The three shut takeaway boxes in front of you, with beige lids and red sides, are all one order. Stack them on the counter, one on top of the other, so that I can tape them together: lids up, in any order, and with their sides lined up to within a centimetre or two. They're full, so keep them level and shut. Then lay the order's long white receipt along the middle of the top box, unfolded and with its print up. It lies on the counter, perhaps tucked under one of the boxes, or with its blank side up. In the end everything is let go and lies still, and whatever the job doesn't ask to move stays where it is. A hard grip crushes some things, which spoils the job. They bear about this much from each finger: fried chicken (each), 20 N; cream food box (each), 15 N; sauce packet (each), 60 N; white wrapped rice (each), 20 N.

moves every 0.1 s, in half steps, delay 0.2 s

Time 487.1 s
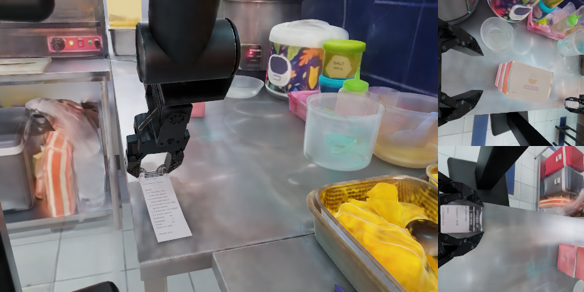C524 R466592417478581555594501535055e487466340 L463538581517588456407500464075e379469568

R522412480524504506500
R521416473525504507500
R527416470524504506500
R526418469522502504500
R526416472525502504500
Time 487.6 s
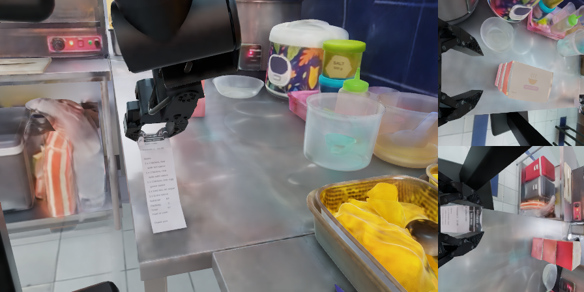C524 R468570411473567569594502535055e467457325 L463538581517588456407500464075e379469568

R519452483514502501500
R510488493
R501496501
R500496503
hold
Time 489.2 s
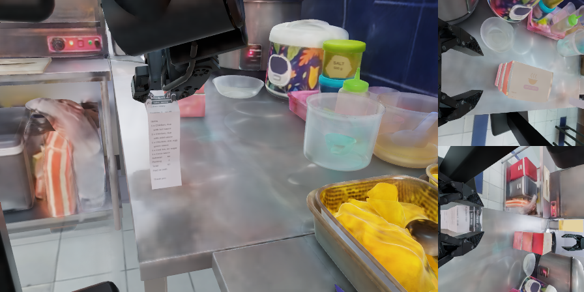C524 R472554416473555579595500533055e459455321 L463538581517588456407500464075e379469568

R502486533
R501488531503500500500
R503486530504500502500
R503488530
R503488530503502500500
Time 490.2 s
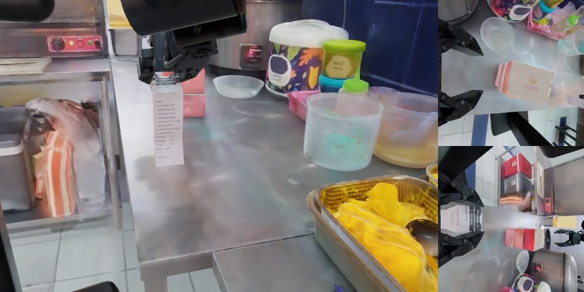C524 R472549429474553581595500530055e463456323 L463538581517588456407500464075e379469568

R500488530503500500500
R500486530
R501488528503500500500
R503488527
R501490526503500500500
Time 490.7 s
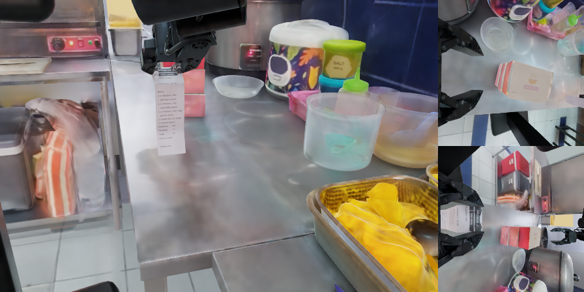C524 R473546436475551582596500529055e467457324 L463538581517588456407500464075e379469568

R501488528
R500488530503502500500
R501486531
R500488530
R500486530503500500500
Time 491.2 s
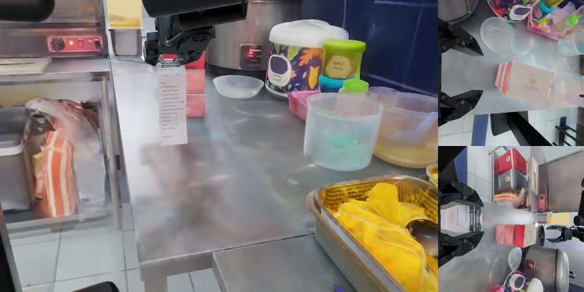C524 R473543443476549584596500528055e471457326 L463538581517588456407500464075e379469568

R500486530
R499490525
R500488527503500500500
R501488528
R501488528503500500500
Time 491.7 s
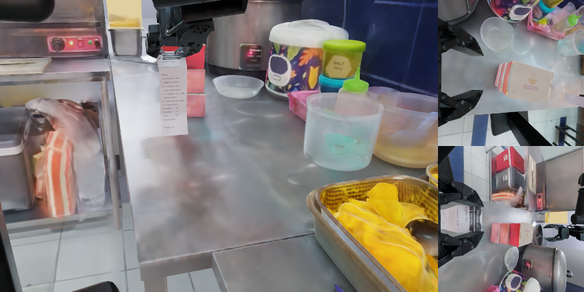C524 R473540450476548584596500527055e476458329 L463538581517588456407500464075e379469568

R500486530
R500486530503502500500
R500486530
R498488528
R500488527503500500500
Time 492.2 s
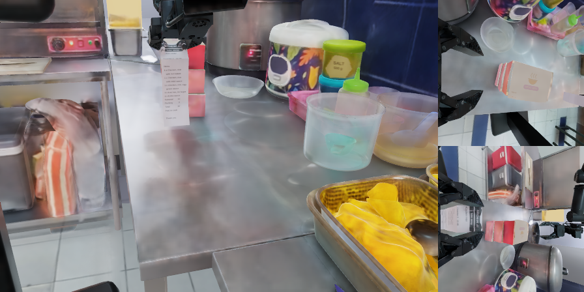C524 R474538457477546586597500526055e481458333 L463538581517588456407500464075e379469568

R500488527
R500490527
R501488528503500500500
R500486530
R500488527503502500500
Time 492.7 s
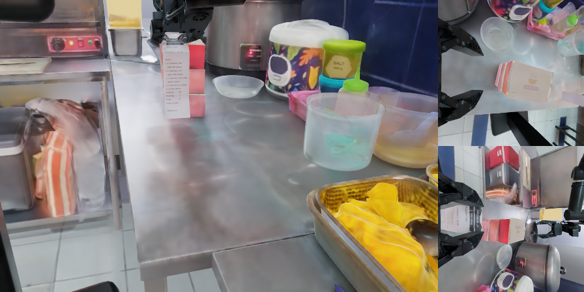C524 R474535463477545586597500525055e486458337 L463538581517588456407500464075e379469568

R500490527
R498488528
R499488525
R500488527503500500500
R500488530
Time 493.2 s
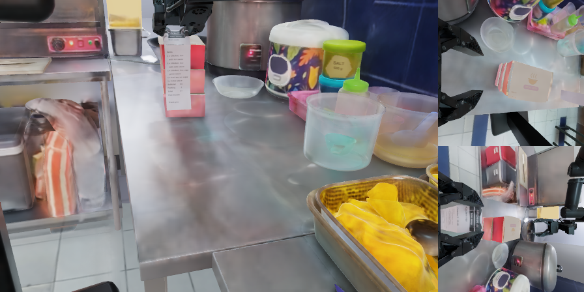C524 R474532471478544587597500524055e491458342 L463538581517588456407500464075e379469568

R500490530503500500500
R500490527
R500490527501502501500
R501490528
R498488528503500500500
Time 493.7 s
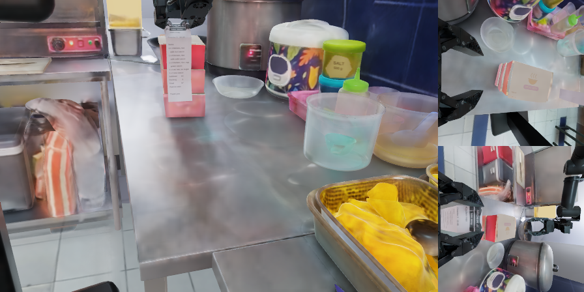C524 R474530477479542588597500523055e495458347 L463538581517588456407500464075e379469568

R500490524
R500492524
R503492527501502501500
R501490528
R500490527503502500500
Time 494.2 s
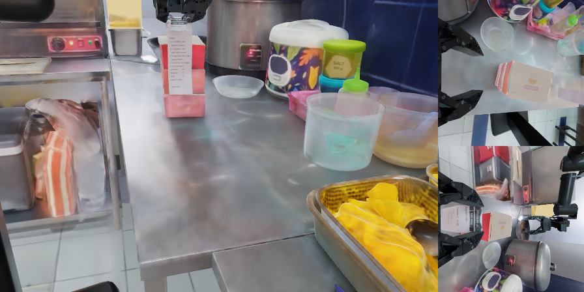C524 R475527484479540589597500522055e500458353 L463538581517588456407500464075e379469568

R500488530
R500490530e518494532
R501490528503500500500
R502490523
R502492523
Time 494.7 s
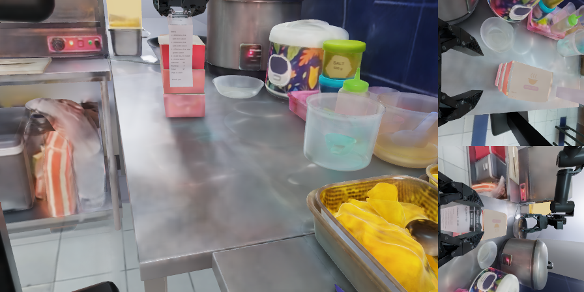C524 R474524491480539590598500521055e503458358 L463538581517588456407500464075e379469568

R501490528503502500500
R503488530
R498490528
R501490528
R501488528503502500500
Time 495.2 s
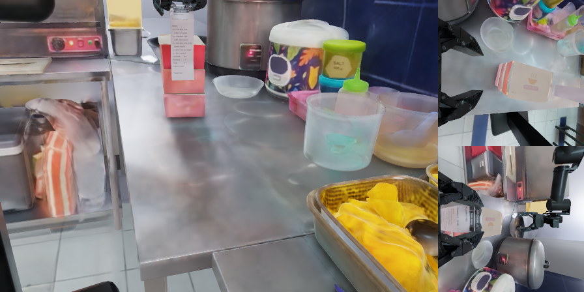C524 R475522497481537591598500520055e506458364 L463538581517588456407500464075e379469568

R503488530
R499490525
R499494525
R501498528503500500500
R500498530
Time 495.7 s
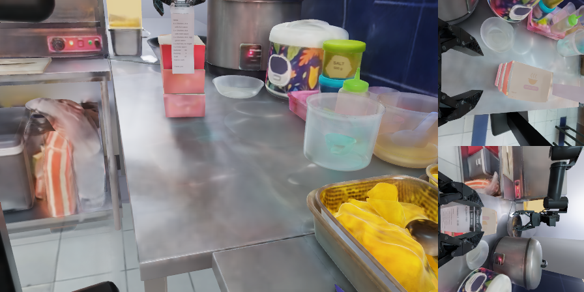C524 R475519504482536592598500520055e508459371 L463538581517588456407500464075e379469568

R497500530
R498498531501502501500
R498498531
R497498530
R497498524
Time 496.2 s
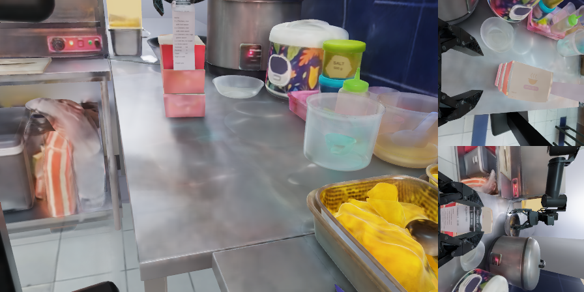C524 R475519511482534592598500519055e509460377 L463538581517588456407500464075e379469568

R497504524
R497510527
R496512528
R494512527
R493512528
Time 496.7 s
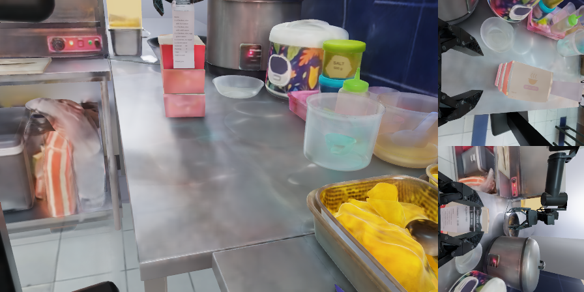C524 R474520518482534592598500519055e510462385 L463538581517588456407500464075e379469568

R494512529
R496512528
R496510525
R494510524
R494510527
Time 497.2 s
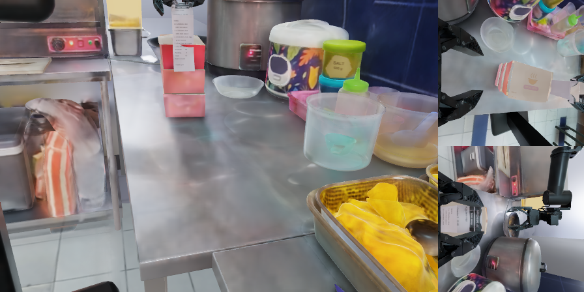C524 R473522525482534592598500519055e510464392 L463538581517588456407500464075e379469568

R496512528
R496510528
R494512527
R493512528
R493512528
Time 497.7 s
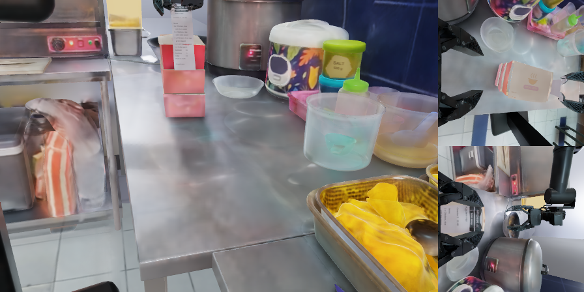C524 R472525531482534592598500519055e510467398 L463538581517588456407500464075e379469568

R496508525
R496510525
R494512527
R491512526
R493510528
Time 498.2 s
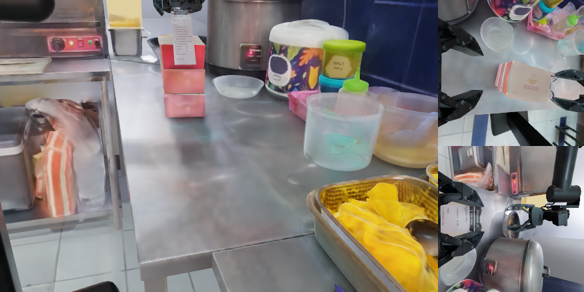C524 R471528537482534592598500519055e508469404 L463538581517588456407500464075e379469568

R493510528
R493512528
R494512527
R494510524
R494508524
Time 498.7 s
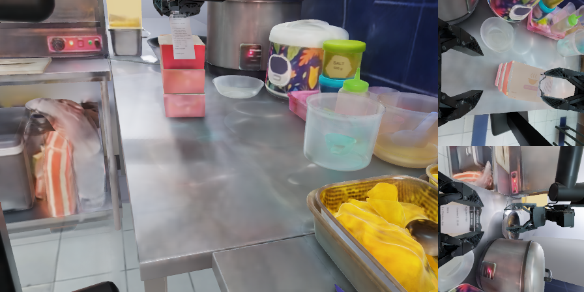C524 R469531545482534592598500519055e506472411 L463538581517588456407500464075e379469568

R495508521
R495508518
R496508517e490520509
R496506517e490522507
R495504515
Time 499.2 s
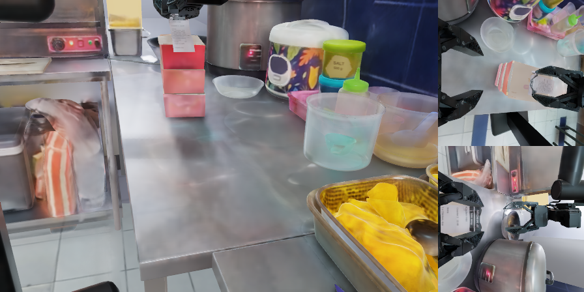C524 R469533549482534592598500519055e504474415 L463538581517588456407500464075e379469568

R495504512
R497506511
R497506511
R495504510
R497502508e493518501
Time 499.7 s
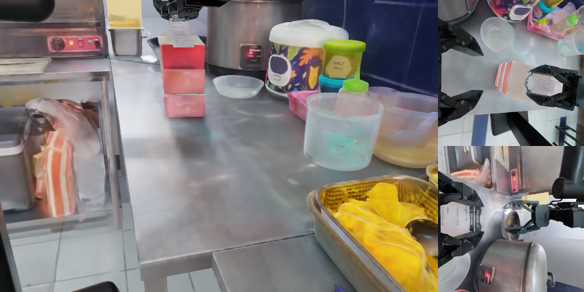C524 R468534553482534592598500518055e502478417 L463538581517588456407500464075e379469568

R498504510e492520500
R498504510
R500504508
R497502508
R497504508
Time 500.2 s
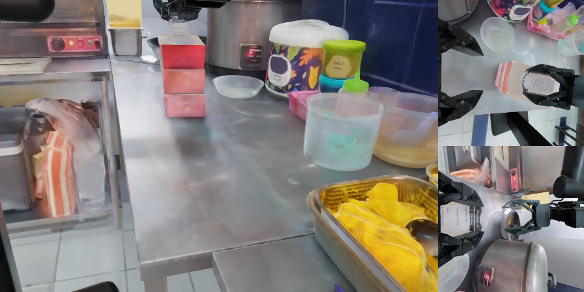C524 R468535555482534592598500519055e501480418 L463538581517588456407500464075e379469568

R497504508
R497504508e490518501
R497504508e490520501
R497502505
R498502504
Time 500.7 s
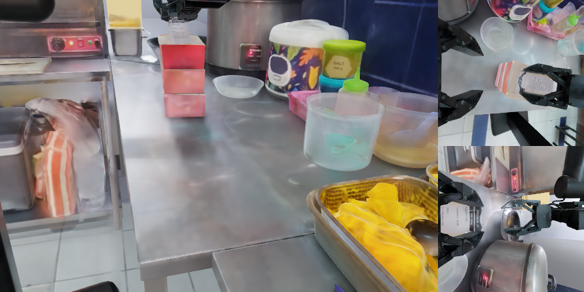C524 R467535556482534592598500519055e500482419 L463538581517588456407500464075e379469568

hold
hold
hold
hold
R500500500500500500530
R500500500500500500530
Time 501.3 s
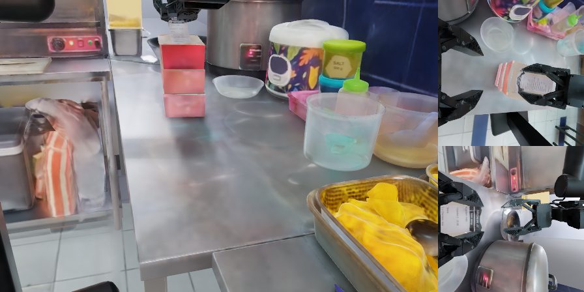C524 R467536557482534592598501519055e499483419 L463538581517588456407500464075e379469568

R500500500500500500523
R500500500500500500509
hold
hold
hold
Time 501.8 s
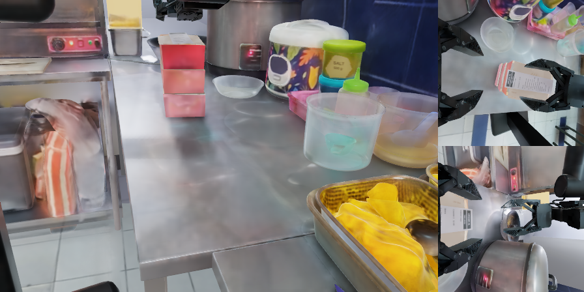C524 R467536557482534592598501519083e499483419 L463538581517588456407500464075e379469568

hold
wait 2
R500472497
R500444494
R507426483
R510430472
